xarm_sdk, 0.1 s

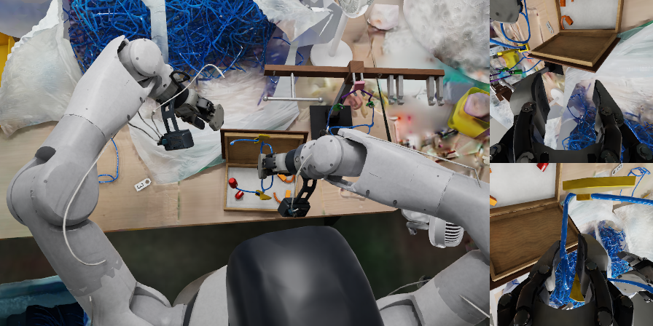R 366 13 220, 16 57 -81, -16 82 55, 17. L 459 142 262, -18 -58 -79, 9 79 -60, 55. Camera 45 54 1144, 34 0 -94, 2 -100 0
right.set_servo_cartesian([365.9, 12.5, 219.8, 145.7, 12.6, -177.7])
right.set_gripper_position(116)
left.set_servo_cartesian([458.9, 141.9, 261.7, -142.8, -5.0, 169.5])
left.set_gripper_position(370)

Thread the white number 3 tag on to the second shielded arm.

right.set_servo_cartesian([365.9, 12.5, 219.8, 145.6, 12.7, -177.6])
right.set_gripper_position(0)
left.set_servo_cartesian([459.9, 172.4, 249.6, -150.4, -1.3, 166.3])
left.set_gripper_position(381)
